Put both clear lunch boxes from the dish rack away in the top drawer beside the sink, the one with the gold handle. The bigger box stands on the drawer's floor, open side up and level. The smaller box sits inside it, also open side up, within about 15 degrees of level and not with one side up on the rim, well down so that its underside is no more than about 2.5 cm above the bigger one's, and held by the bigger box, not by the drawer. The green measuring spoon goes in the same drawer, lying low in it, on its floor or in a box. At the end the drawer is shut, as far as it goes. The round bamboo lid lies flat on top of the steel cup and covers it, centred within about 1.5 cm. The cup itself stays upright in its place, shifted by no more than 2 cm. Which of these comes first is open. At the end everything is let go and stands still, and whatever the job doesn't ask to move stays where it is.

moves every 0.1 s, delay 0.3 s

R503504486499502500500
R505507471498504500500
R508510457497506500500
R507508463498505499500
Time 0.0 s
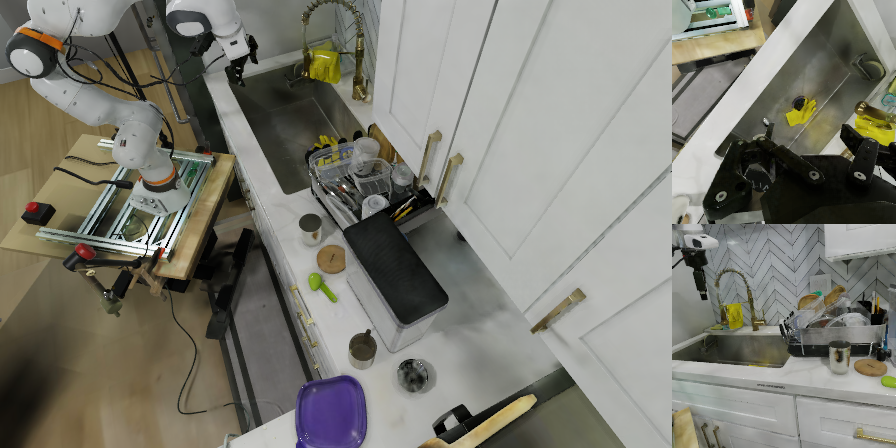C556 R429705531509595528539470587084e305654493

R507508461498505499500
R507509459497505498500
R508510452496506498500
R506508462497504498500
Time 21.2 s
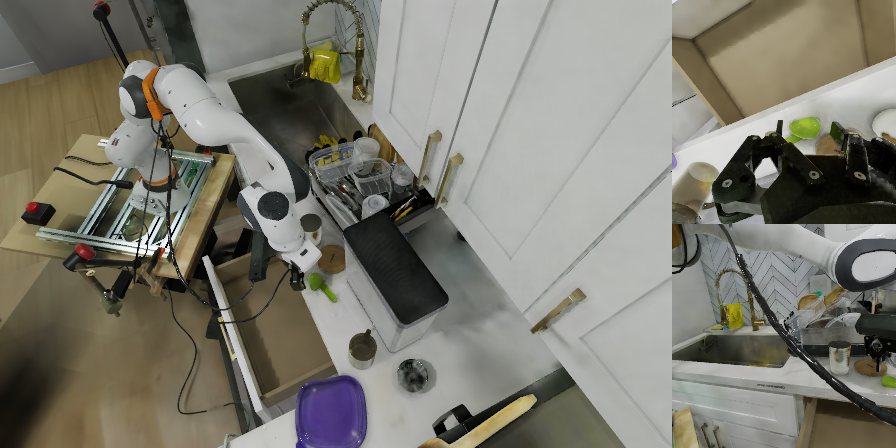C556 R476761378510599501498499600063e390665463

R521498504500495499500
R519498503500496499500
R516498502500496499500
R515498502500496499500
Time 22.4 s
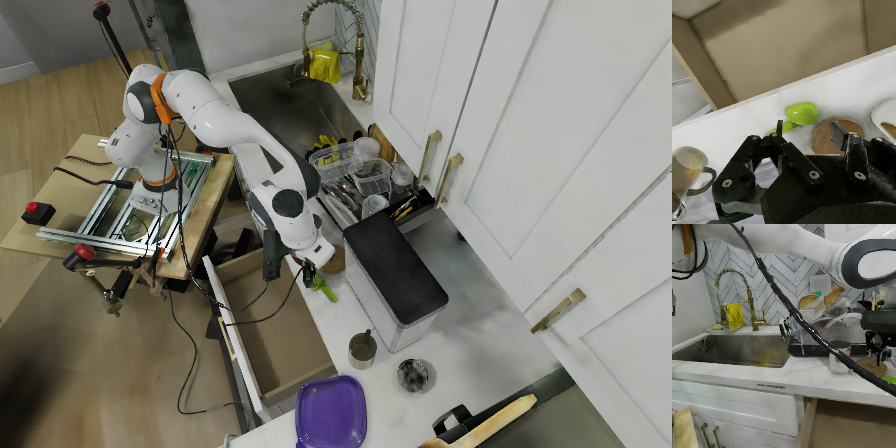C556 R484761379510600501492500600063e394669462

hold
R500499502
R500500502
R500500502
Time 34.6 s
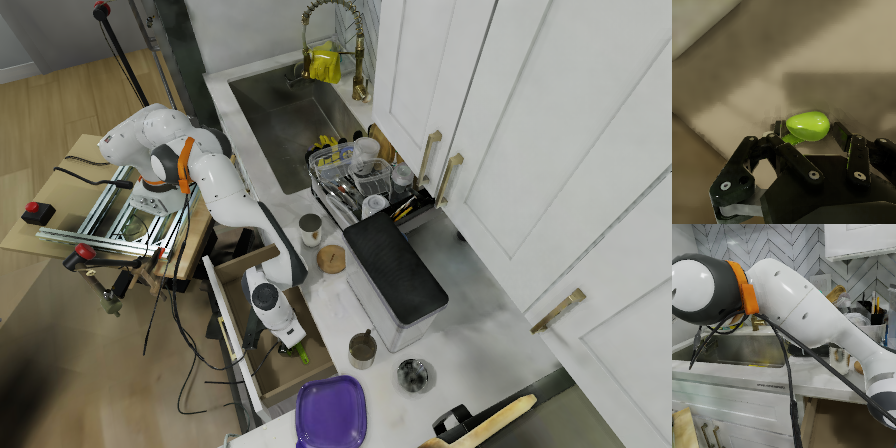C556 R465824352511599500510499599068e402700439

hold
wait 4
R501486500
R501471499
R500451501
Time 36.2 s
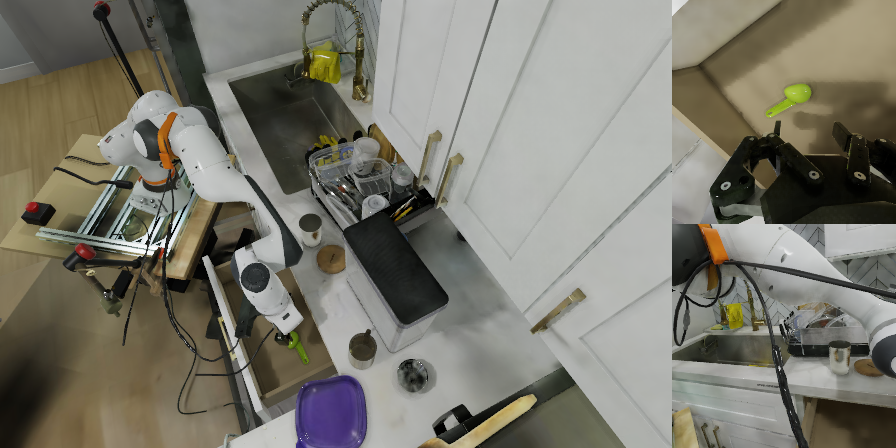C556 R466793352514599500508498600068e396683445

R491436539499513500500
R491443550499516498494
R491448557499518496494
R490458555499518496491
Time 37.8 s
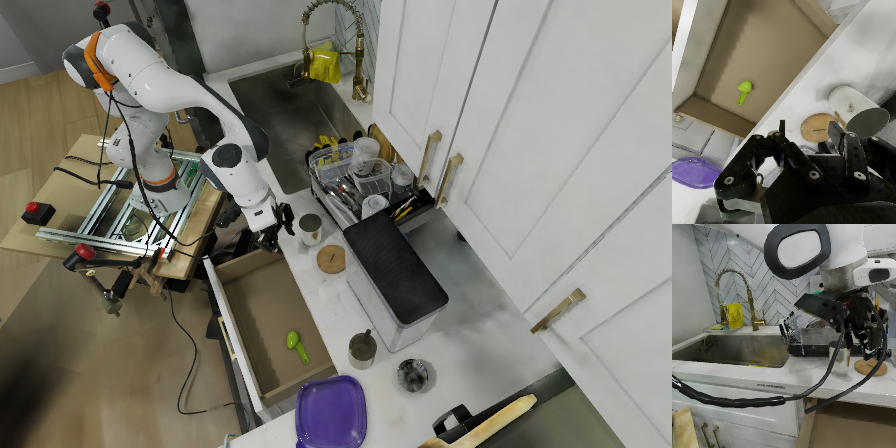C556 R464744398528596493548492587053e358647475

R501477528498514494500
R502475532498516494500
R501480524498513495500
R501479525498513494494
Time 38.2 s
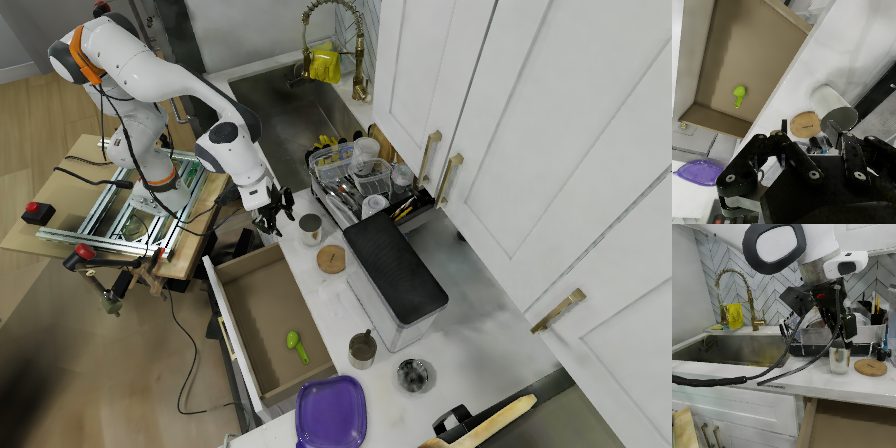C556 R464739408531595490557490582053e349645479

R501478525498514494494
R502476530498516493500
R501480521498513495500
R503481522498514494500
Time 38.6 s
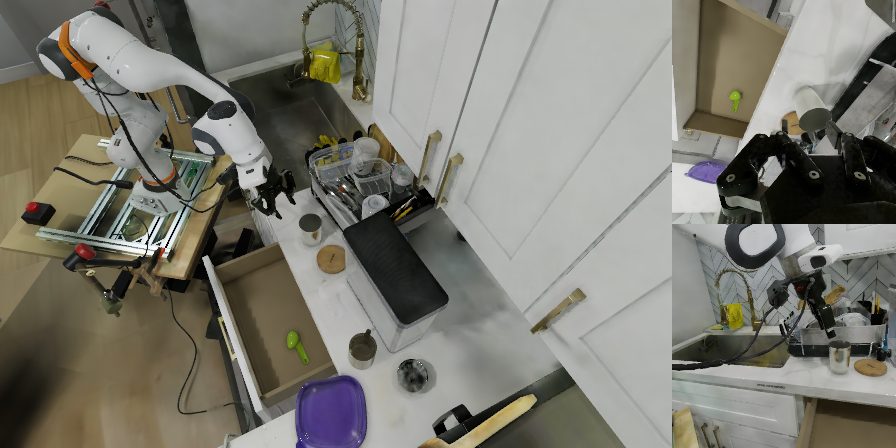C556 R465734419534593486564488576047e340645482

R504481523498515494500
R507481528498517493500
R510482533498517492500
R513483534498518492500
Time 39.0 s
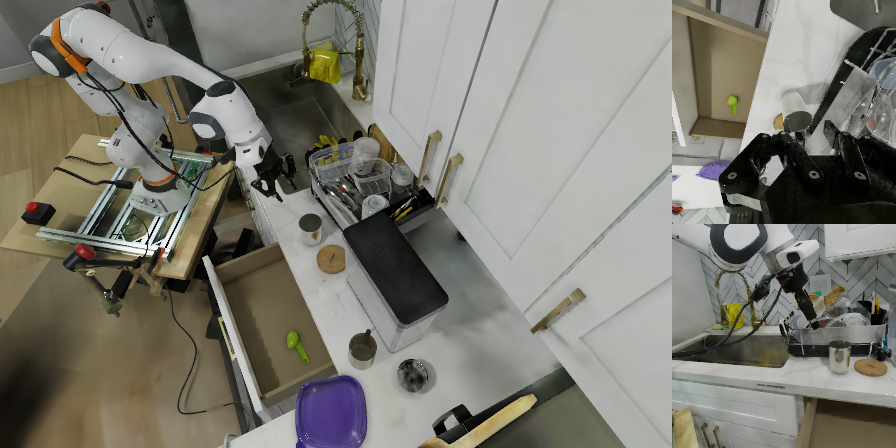C556 R465729429536592483570485570047e335645486

R513486532498518492500
R517489531498518492495
R519491529498517492495
R520493525499516492500
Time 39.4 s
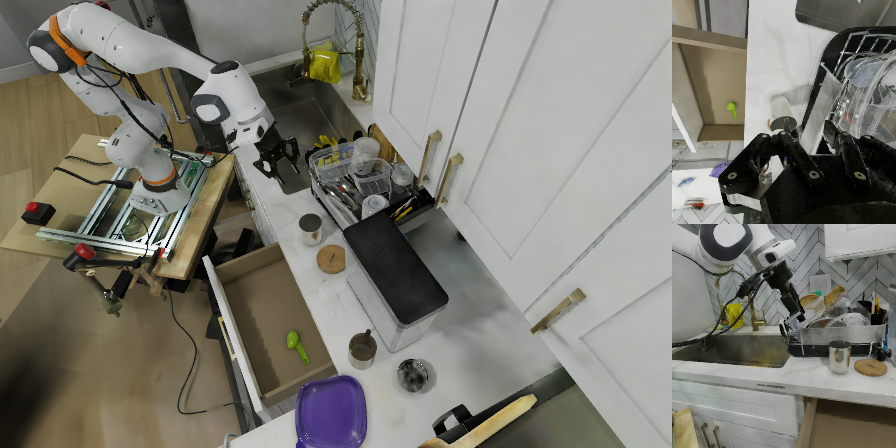C556 R467725444538589477579481558047e331645491

R517493515499512494500
R517494510499511494500
R518495506499510494500
R519495506499509495500
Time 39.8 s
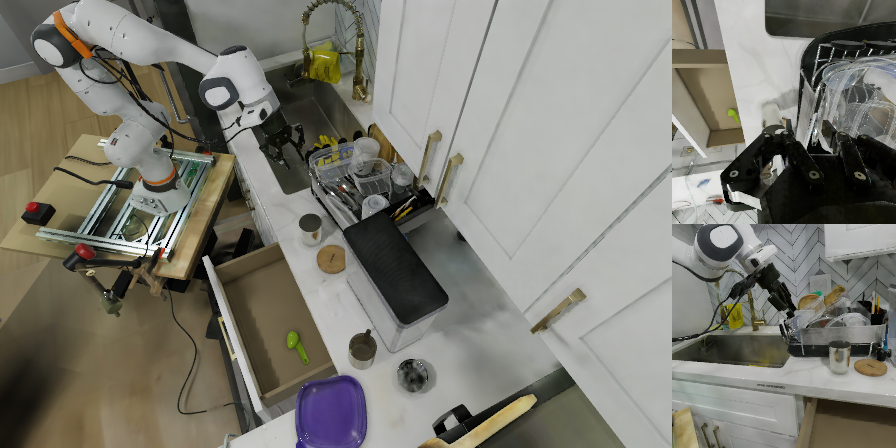C556 R471725455540587471585478548042e330646495

R519496506500508495500
R519496504500507495500
R520496502500507496500
R520496501500506496500
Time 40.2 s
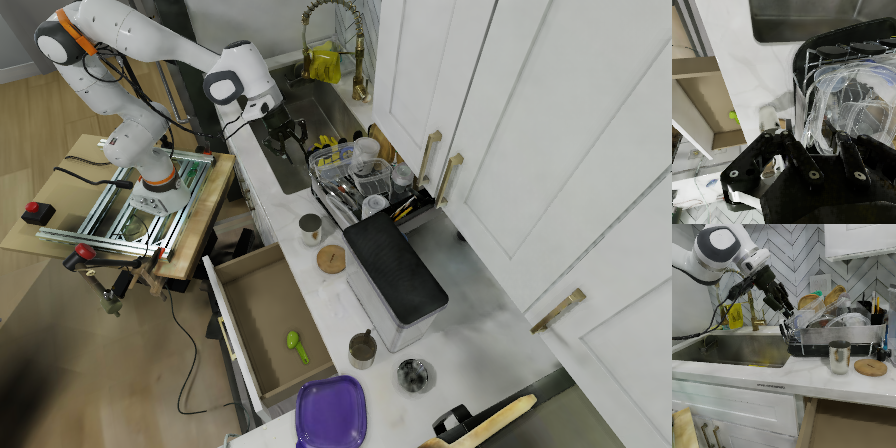C556 R472725459540586468587476543042e331646497

R521496501500506496500
R521495502500506496500
R521494500500505496500
R520493498501504496500
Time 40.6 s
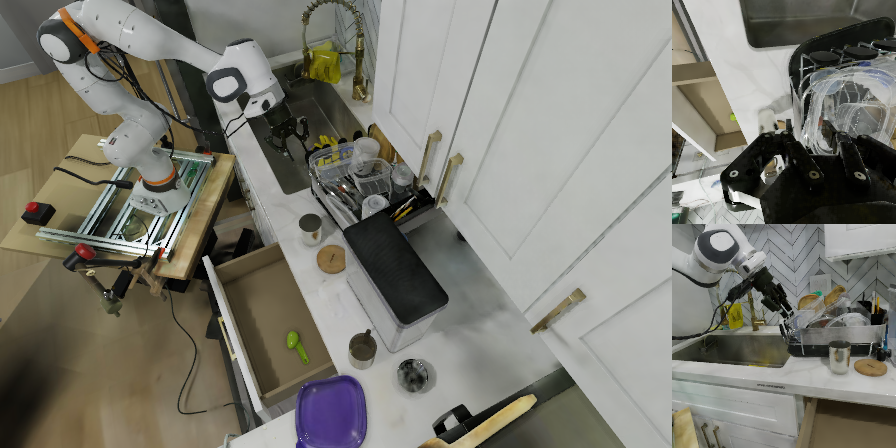C556 R473726462540585466588475540042e332646499

R519493495501504497500
R518493494501503497500
R518493494501503497500
R517493495501503497500
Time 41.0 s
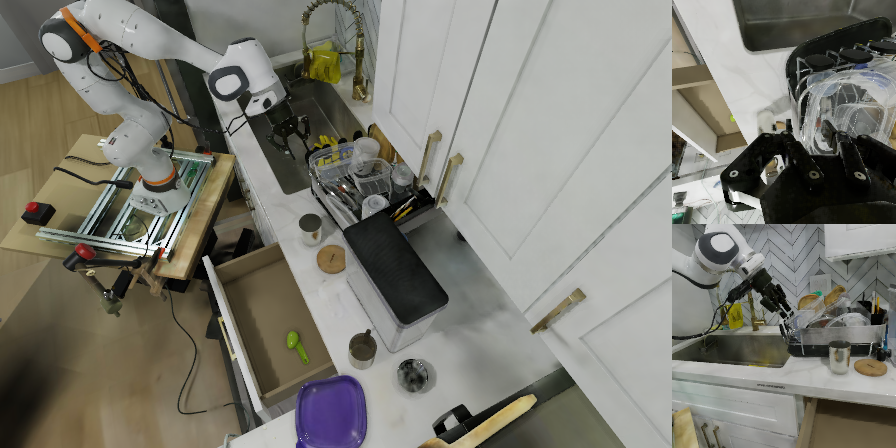C556 R474726463540585466588474539042e332646499

R515494496500503498500
R511497497
R507499499
R502500500
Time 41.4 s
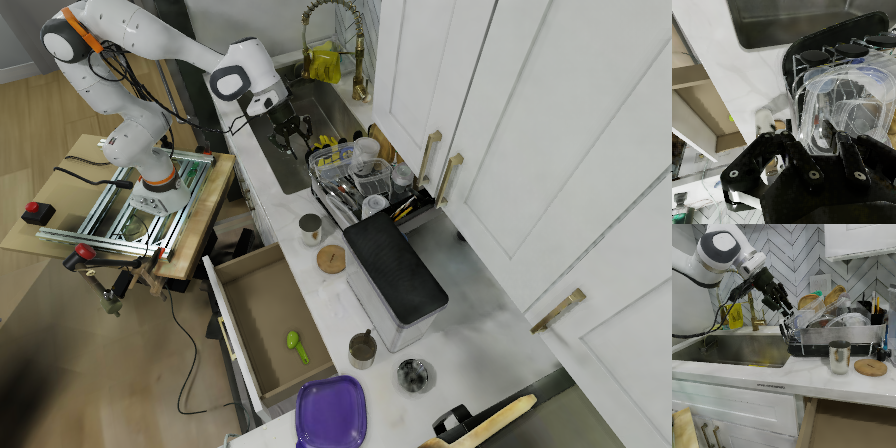C556 R476724462541584465589472537042e334646498

hold
R497499500
R497499500
R496499500
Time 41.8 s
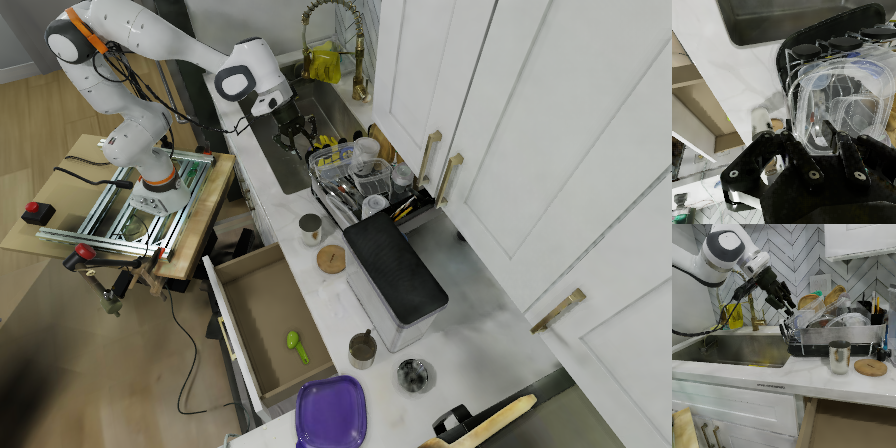C556 R479724462541584465589471536042e337645497

R496499500
R496499500
R496499500
R496499500
R496500500
R496501500
R497502500
R498502500
hold
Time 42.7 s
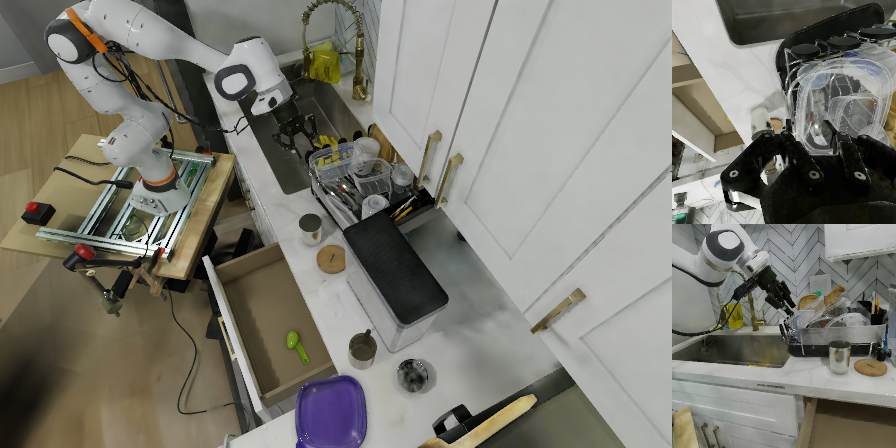C556 R479724462542584464589471536042e336645498

hold
hold
hold
R503505497
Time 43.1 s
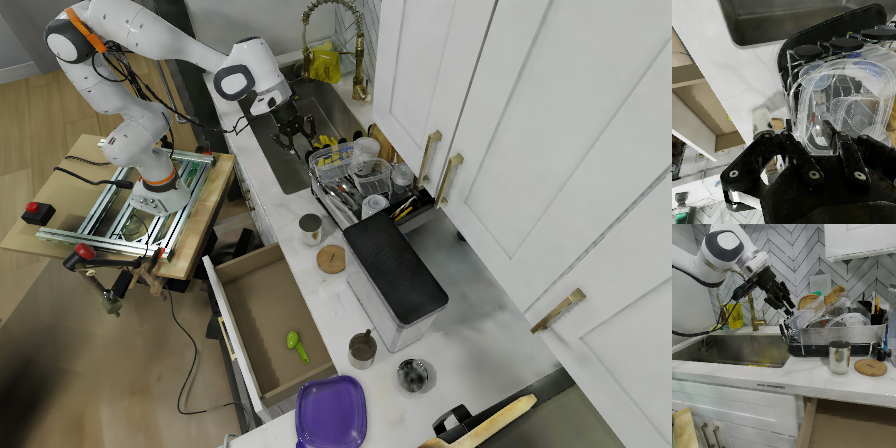C556 R478724462541584464589472536042e336645498

R506511495500500499500
R509517493
R513520493499500498500
R514518496
R515516497
R515514498
R514512498
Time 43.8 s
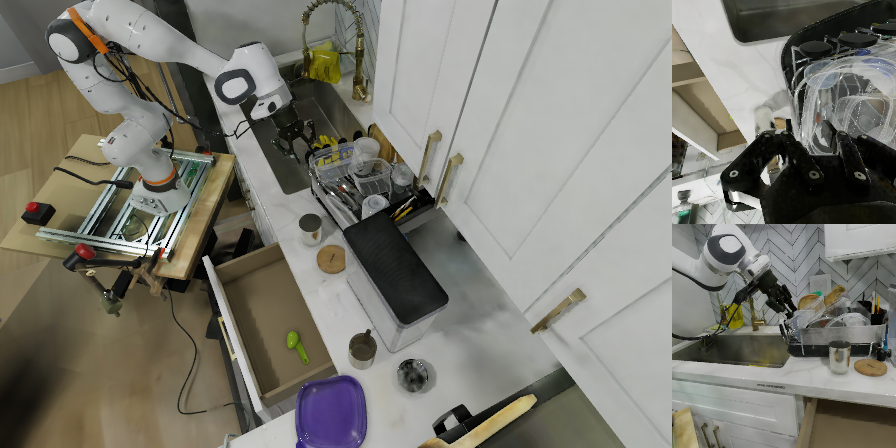C556 R478728459541583462589473536042e338645498

R514511498
R514510498
R514510498
R514510498
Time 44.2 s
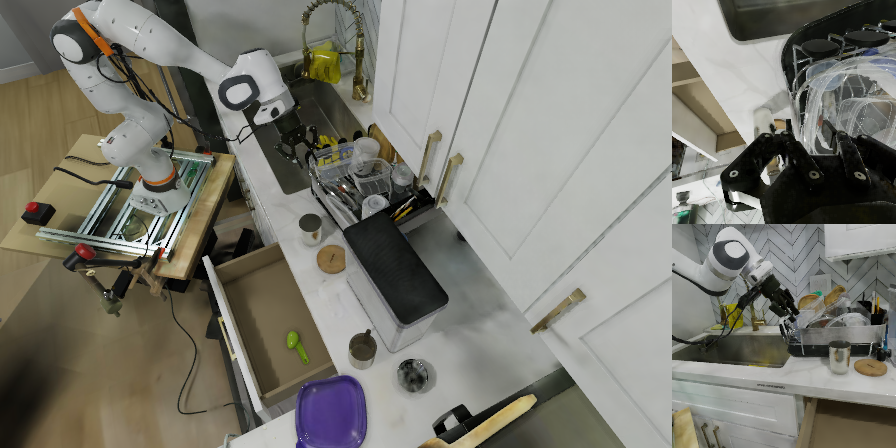C556 R479731458540583462589473536042e341645497

R514510499
R513507500
R512505501
R512503501
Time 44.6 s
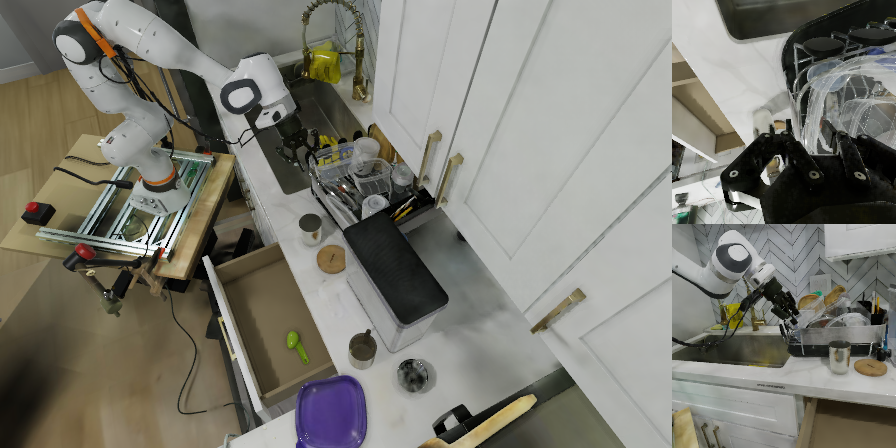C556 R480733457541583462589473536042e343645496

R511502501
R511501501502499498460
R510502501502499498460
R508501501501499499461
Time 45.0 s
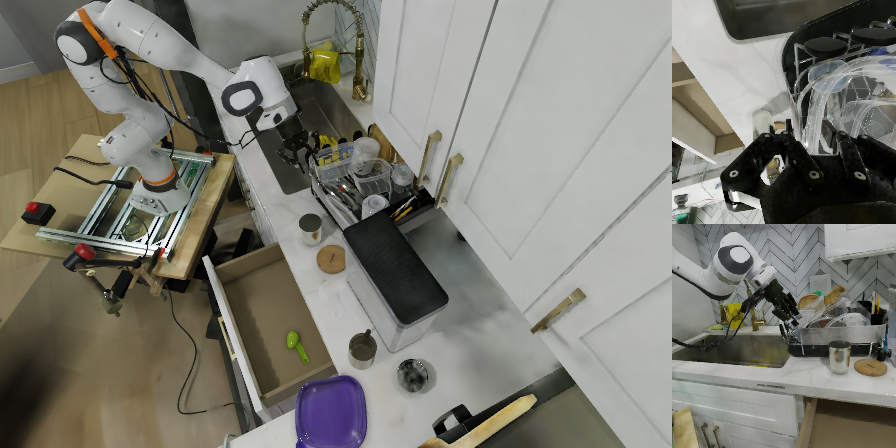C556 R481735457541583462589472536042e344645495

R505501500501500500470
R502500500500500500479
R500499500500500500483
R499499500500500500483
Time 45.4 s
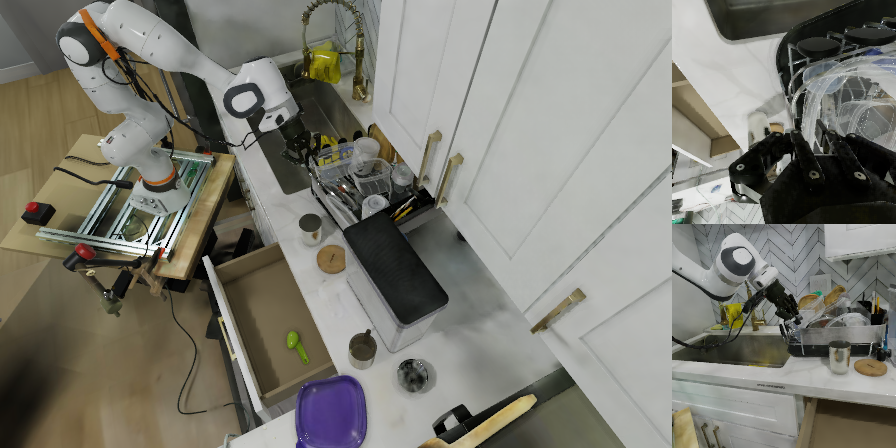C556 R483735458542583463589471536018e345645495

R498499500500500500483
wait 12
R499501501
R499501501
R498501501
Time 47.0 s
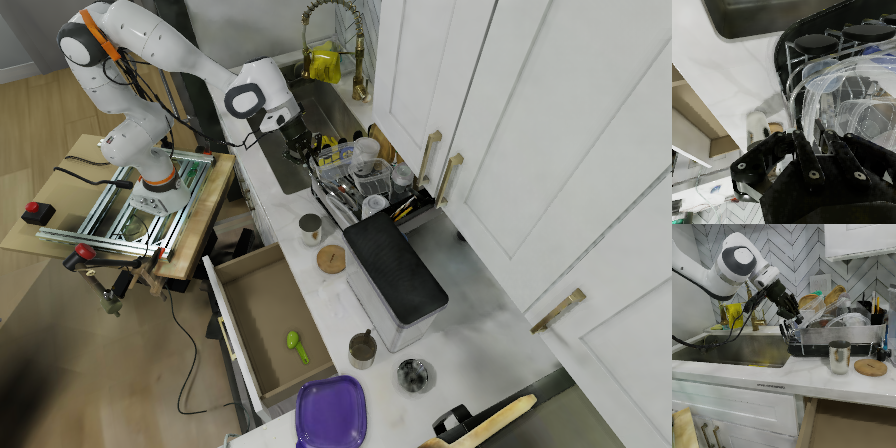C556 R484735457543583463588470536017e346645494

R499501501
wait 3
R496486501
R493472503
R488460501501499502490
R484452500501499503490
R477457491505497506490
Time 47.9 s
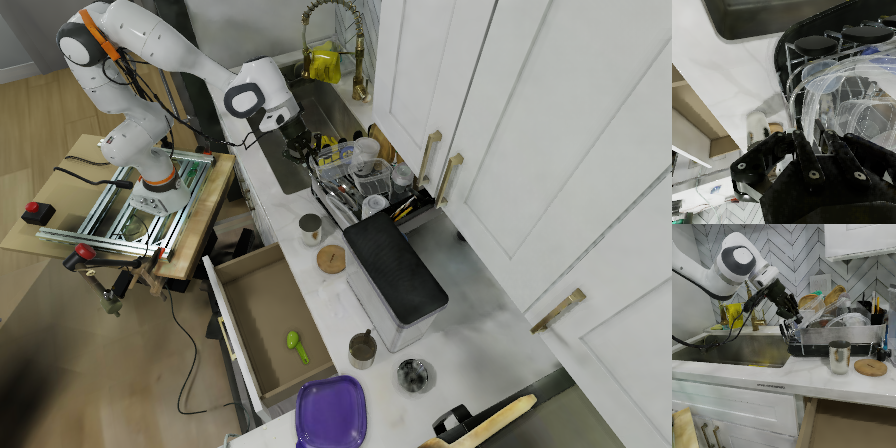C556 R483733458543583464588470536017e343645495

R471466483508496509490
R475478482508495509490
R475487478509494510490
R474493476511494511490
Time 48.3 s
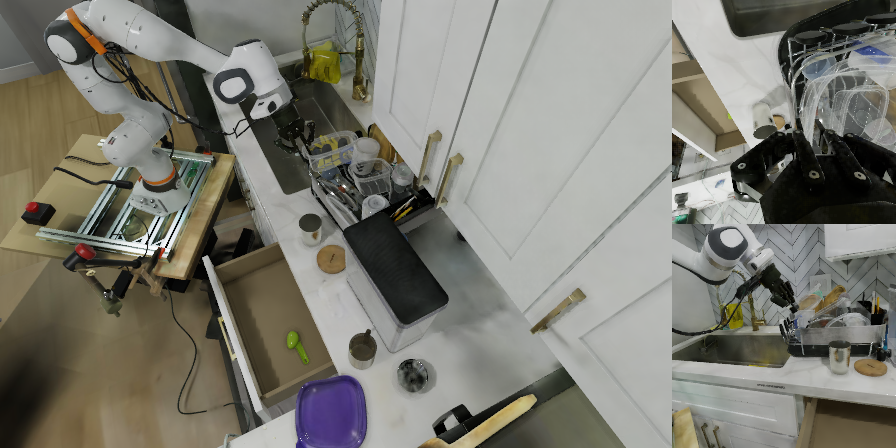C556 R476721456539586468589472535017e336645496

R477496478511494511490
R477495473511494511490
R477495471511494511490
R480496472510494510490
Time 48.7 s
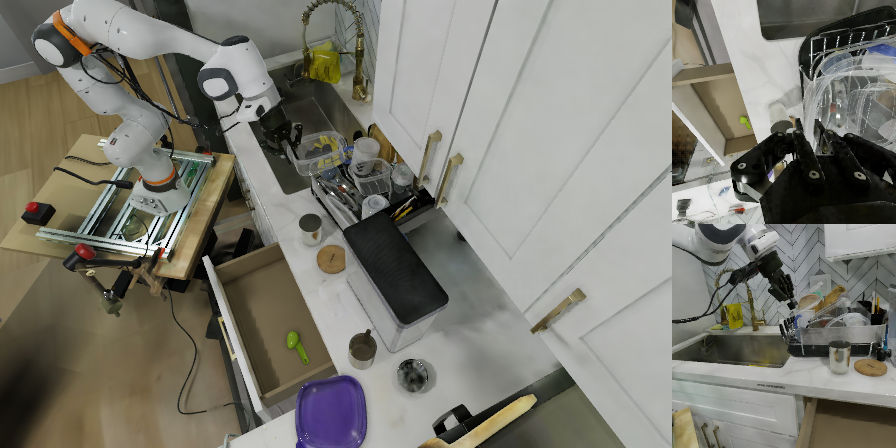C556 R466718448531592479590478537017e331646494

R483498467509495508490
R486500463508495508490
R489502463507496508490
R492504458506496507490
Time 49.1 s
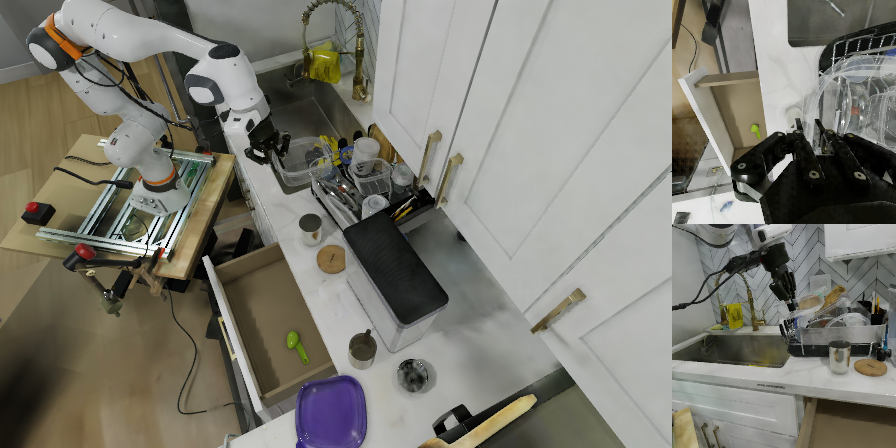C556 R458717441524596488591482538017e330646492

R495506455505497506490
R496506454504498505490
R496507451503499504490
R497508448502499504490
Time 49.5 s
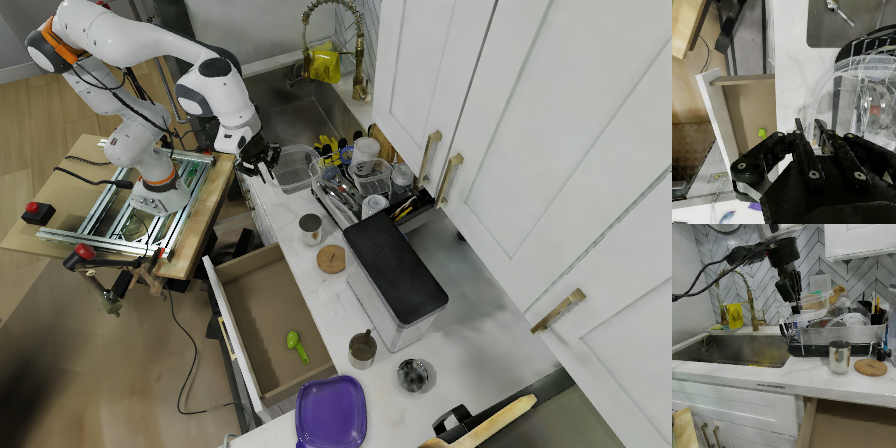C556 R451718430518598497590485541017e333645488

R497508449502499504490
R497509448502499504490
R496510447502499504490
R497510449501499504490
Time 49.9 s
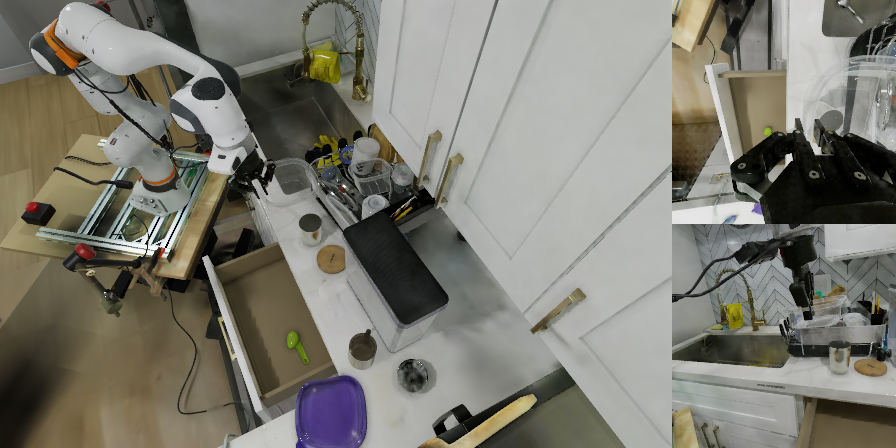C556 R448720419516599500590486542017e337645485

R495514449501499503490
R494517450501499503490
R494517453502499503490
R492521453501499503490
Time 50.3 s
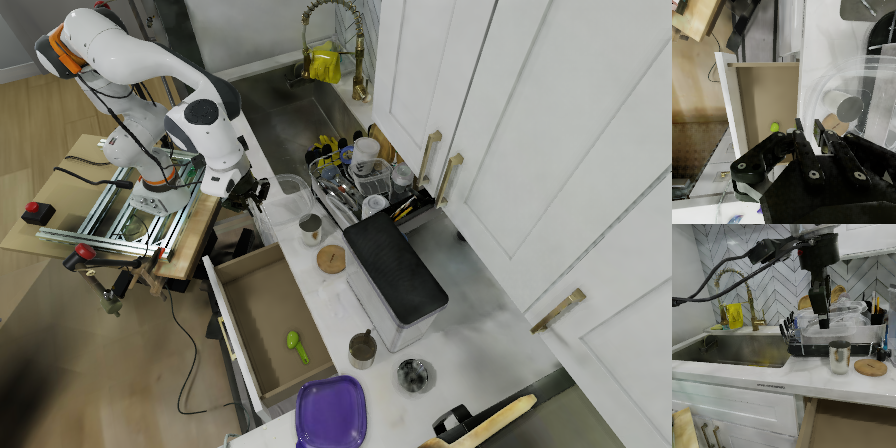C556 R445723404514599502590487542017e344645481

R491524453501499503490
R491525457501499503490
R491529458
R490532459
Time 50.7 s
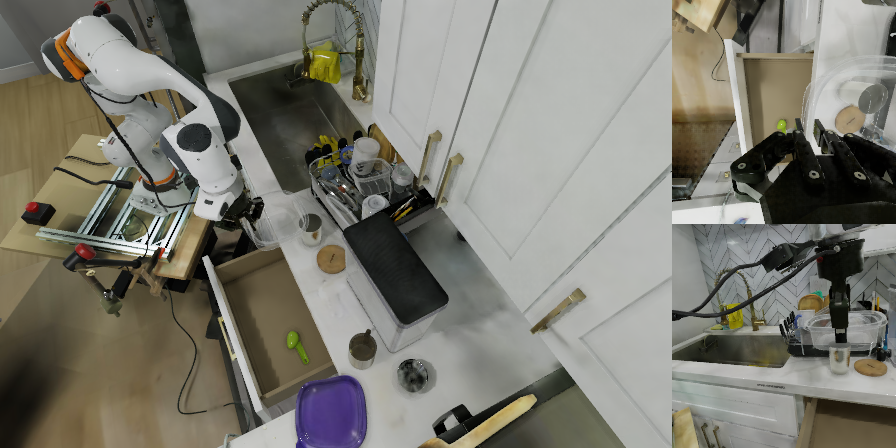C556 R440729393512599504589487543017e349646477

R491531462
R489535465
R487539468
R488538473
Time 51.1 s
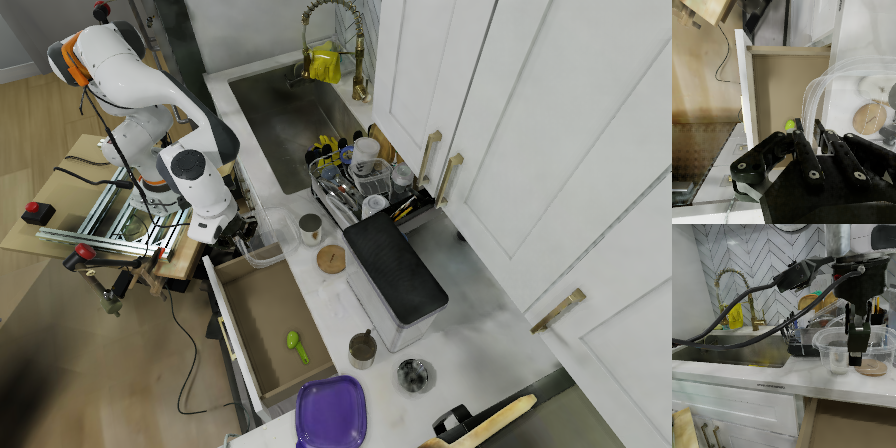C556 R436736386510599506589488543017e354647473

R486541475
R486541478
R486539480
R490529483
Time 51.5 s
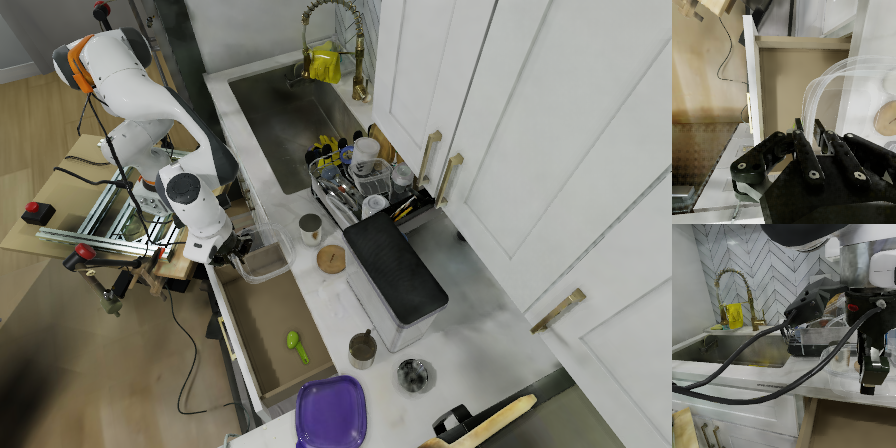C556 R432747379510599506589489543017e358648470

R491525484
R493521485
R493520485
R493519486
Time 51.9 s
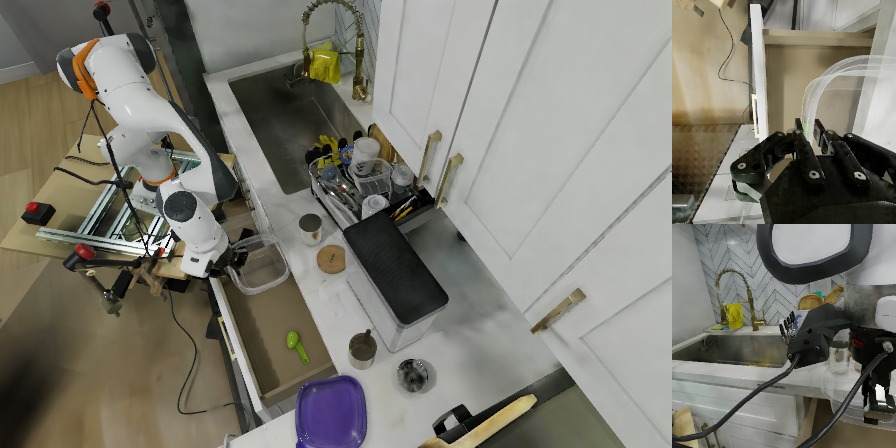C556 R428755376510599506589489543017e360649468

R494518486
R494516487
R495515487
R495515487
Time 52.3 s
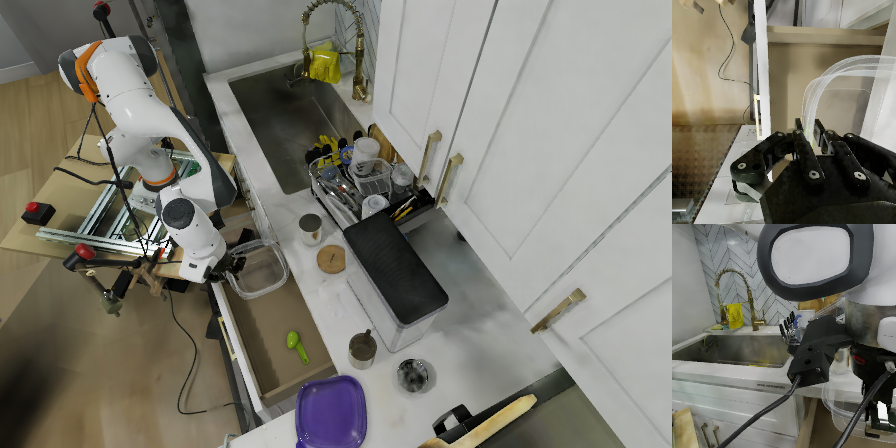C556 R426760375510599506589488543017e361650466

R495515487
R496513488
R497510489
R498508490
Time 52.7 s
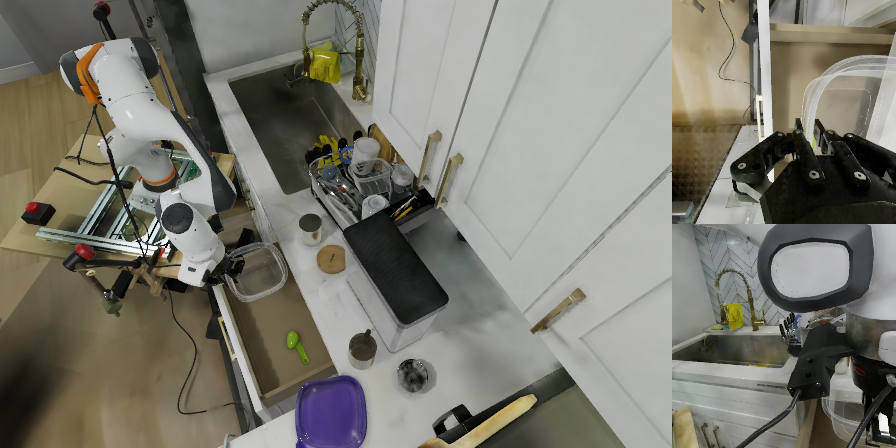C556 R425763374510599506589488543017e362650466

R499506490
R499506490
R499506490
R499506491
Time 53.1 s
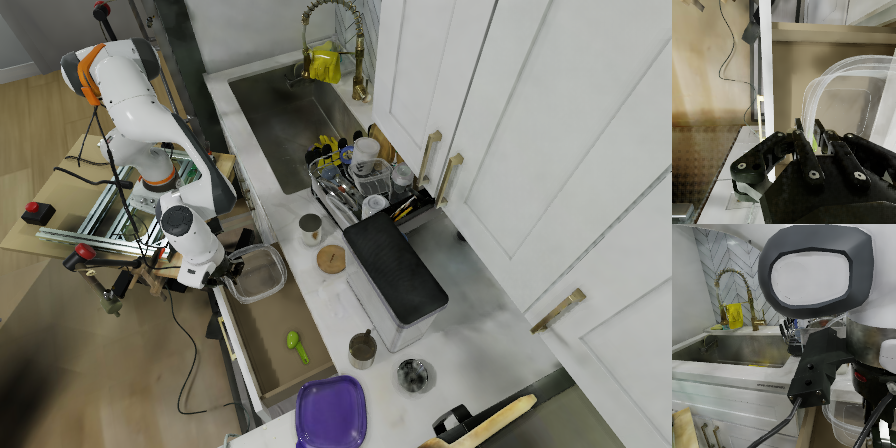C556 R424764374510599506589489543017e363651465

R500504494
R501502497
R503499499
R503498499
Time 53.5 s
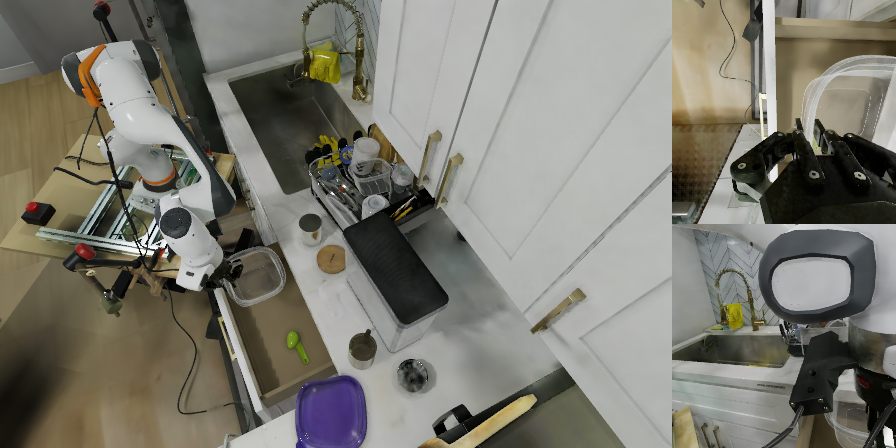C556 R423765372510599504590489543017e363651464

R502498499
R501498499
hold
hold
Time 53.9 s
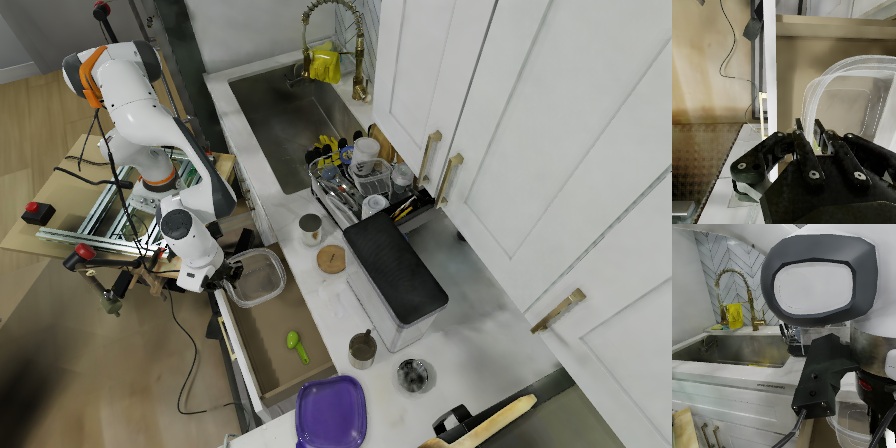C556 R424765371510599504589489544017e364651464

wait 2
R500512501
R500523502501500501490
R500533502501499500490
R500539500
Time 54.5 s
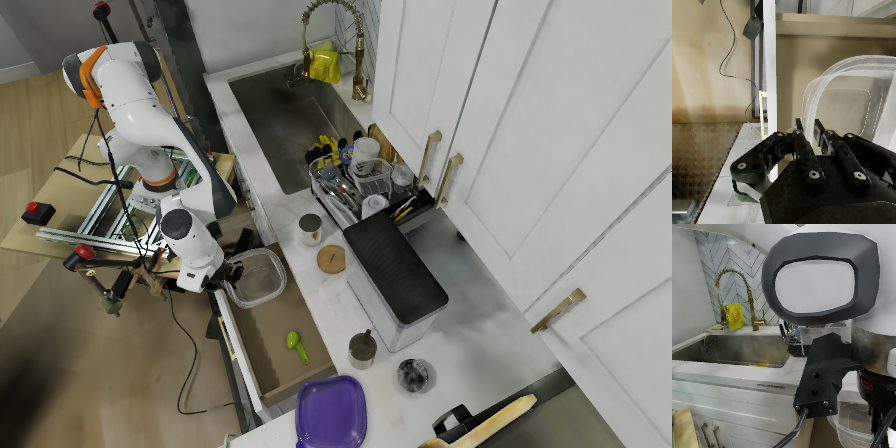C556 R424766371510599504589489543017e365652463

R499541500
R498541500500499499490
R499539501
R500537502500498499490
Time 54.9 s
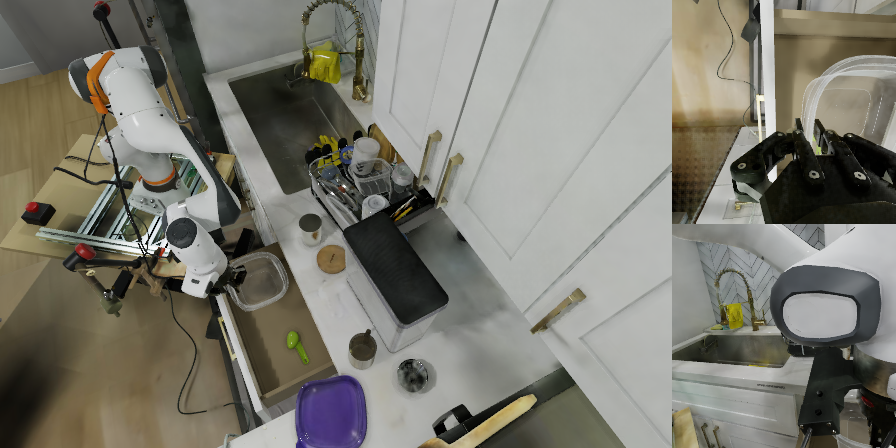C556 R425775371510599506589488543017e368654461

R504534504
R508532505
R513528507
R517524508
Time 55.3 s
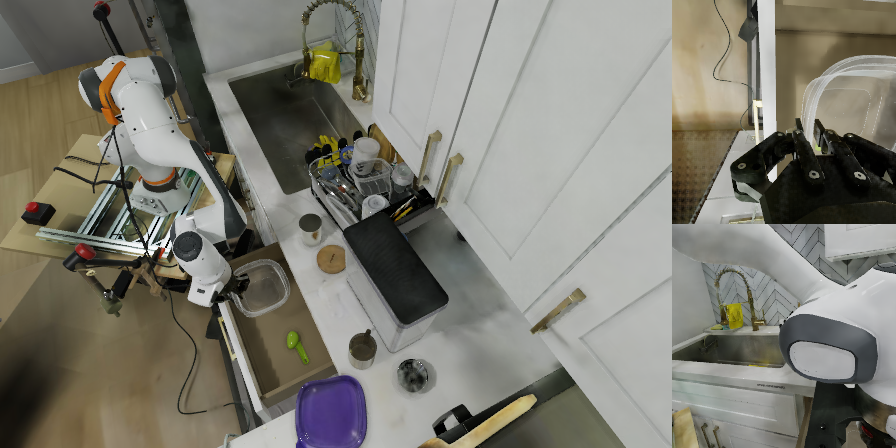C556 R425787372510599508589487544017e374658457

R519522509
R520520508
R519521507
R519522506
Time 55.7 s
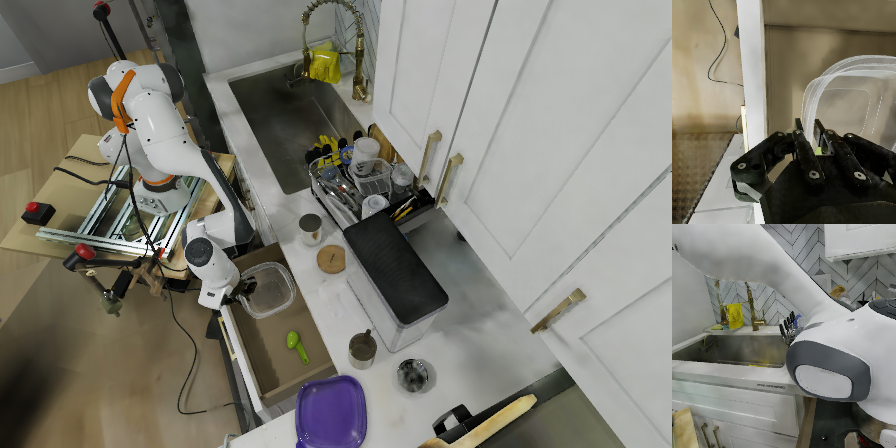C556 R429794374510599508589487544017e378661455

R516525504499500499490
R514527503
R509528500500500498490
R505526498
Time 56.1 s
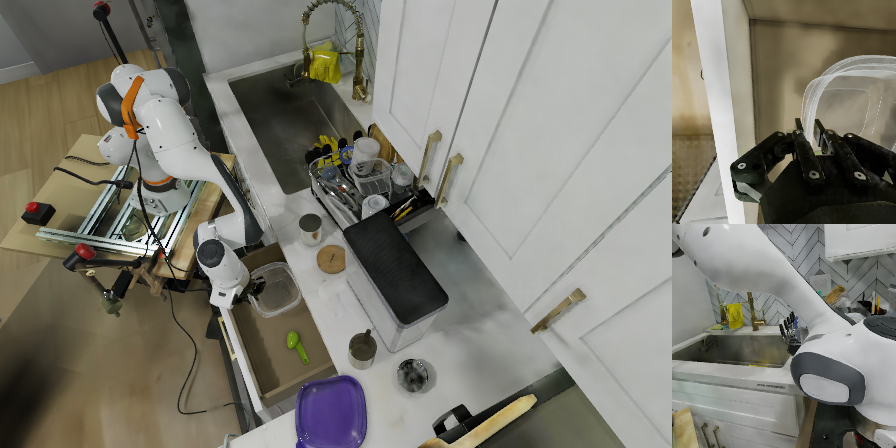C556 R435802378511599509588486545017e382664453

R502521496500500498490
R501517495
R501513495
R501510496
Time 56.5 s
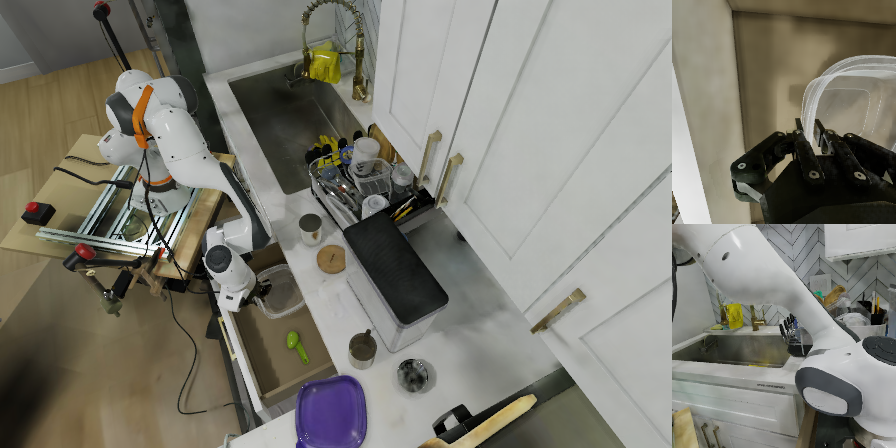C556 R437810379513599510588484544017e385668450

R501508497
R501507497
R501507497
R500508497
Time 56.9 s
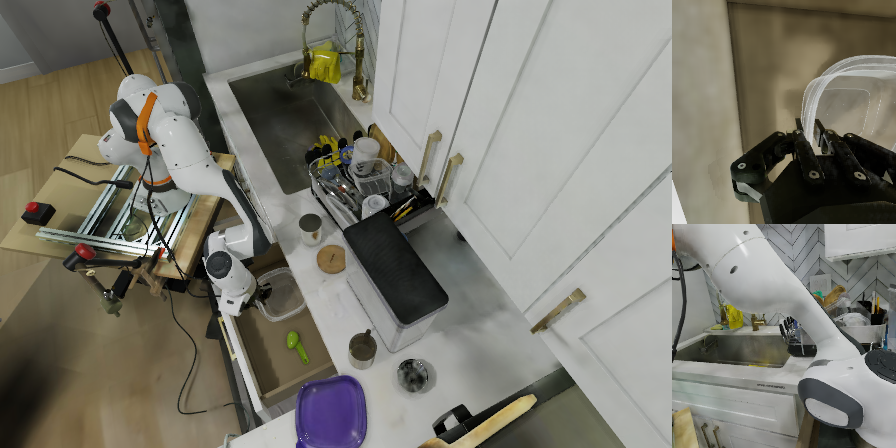C556 R437814379513599511588483544017e387671448

R500506497
R500503496
R500500496
R500499496
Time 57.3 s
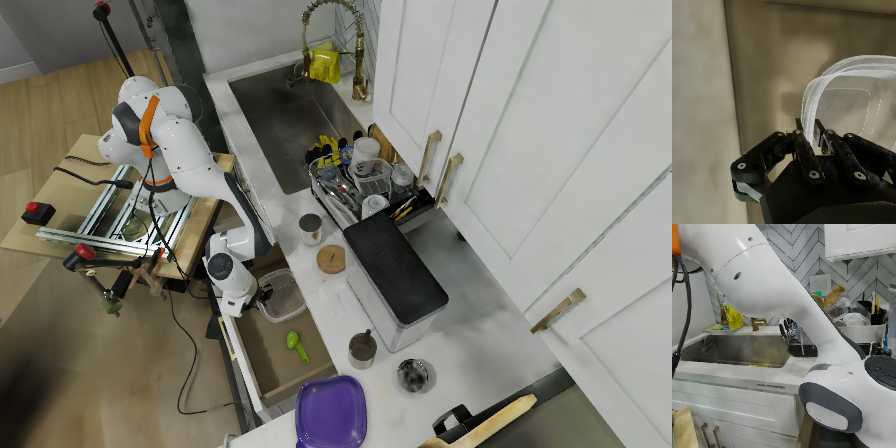C556 R438817379513598511588483544017e388672447

R500498497
R499499498
hold
hold
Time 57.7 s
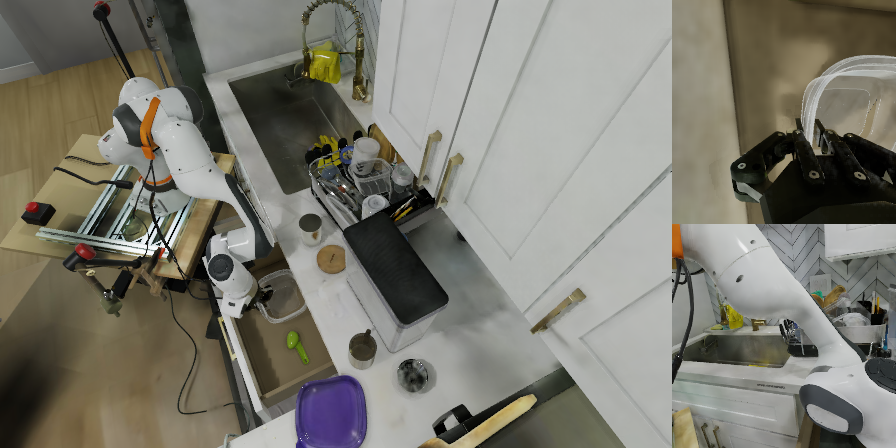C556 R438817379513599511588483544017e388672447

hold
R498500501
R498500502
R498500502
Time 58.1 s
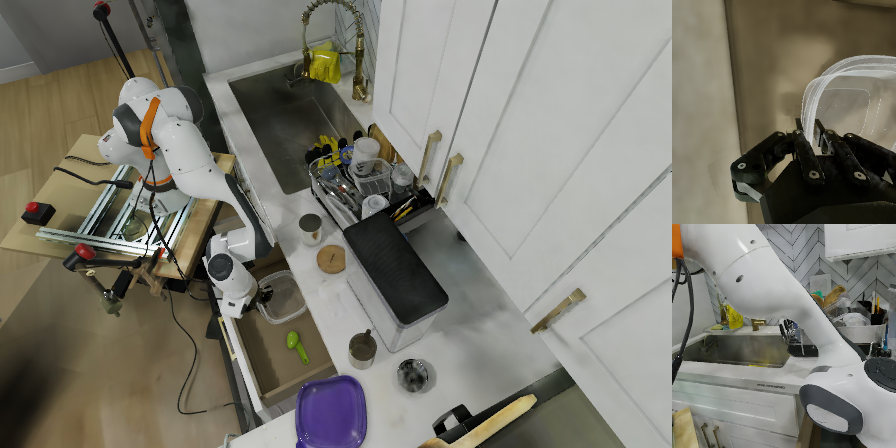C556 R438817378514599510588483544017e388672447

R499499502
R499499502
R499499502
R499499502
R499499502
R499499502
R499499502
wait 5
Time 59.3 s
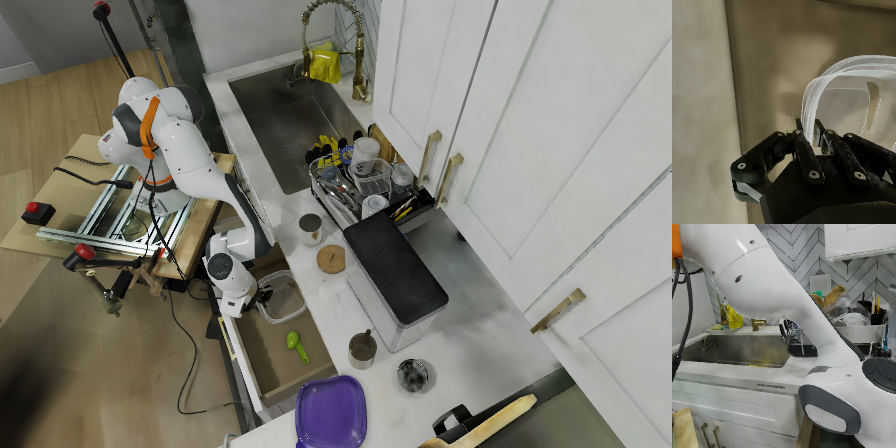C556 R438817378514599510588483544017e388672447

R501499499501500500523
R501499499501500500523
R501499499501500500523
R501499499501500500515
R501499499501500500506
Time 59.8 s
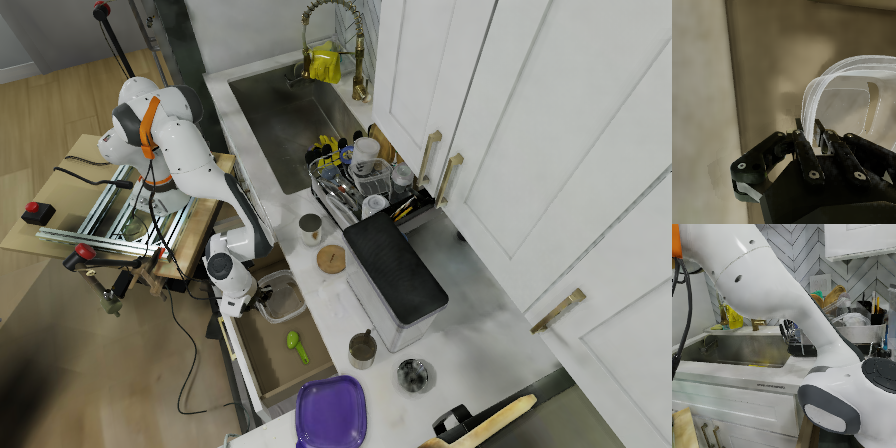C556 R437817379514599510588483544025e388672447

hold
hold
hold
hold
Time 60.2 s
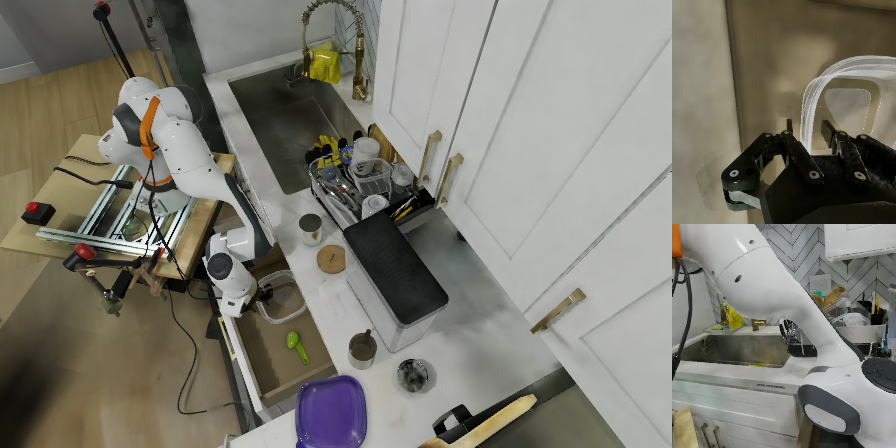C556 R438817379514599510588483544041e388672447

hold
hold
hold
hold
hold
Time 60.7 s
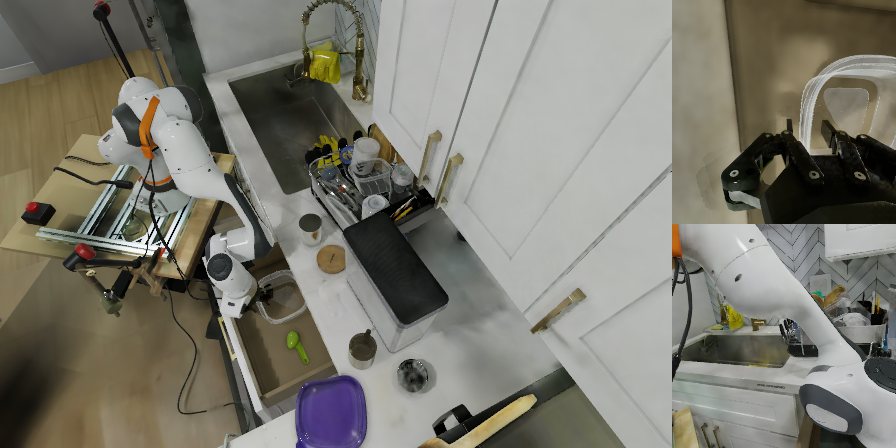C556 R438816378514598511588483544041e388672447

R499489500
R499477500
R499462500
R499450500
R499436502
R500428505
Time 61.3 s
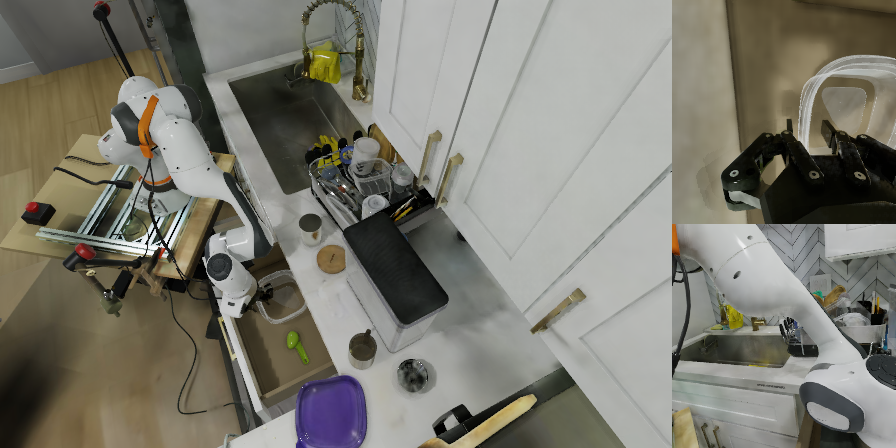C556 R438813378514598511587482545041e386670448

R500424509
R501423511
R503425516498502500500
R506427519497503500500
